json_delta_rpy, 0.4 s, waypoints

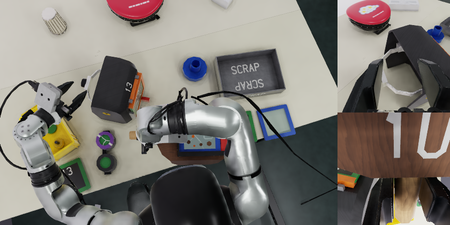R 217 32 173, 9 2 -100, -96 26 -9, 22. L 379 182 223, 59 -72 -37, -77 -64 2, 41. Camera 81 20 955, 23 -7 -97, -28 -96 0

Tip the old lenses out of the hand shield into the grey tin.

{"right": {"position": {"x": 46.1, "y": -29.4, "z": 20.5}, "rotation": {"roll": 1.7, "pitch": -1.4, "yaw": -19.8}, "grip": 0.00}, "left": {"position": {"x": 0.0, "y": 0.0, "z": 0.1}, "grip": 0.49}}
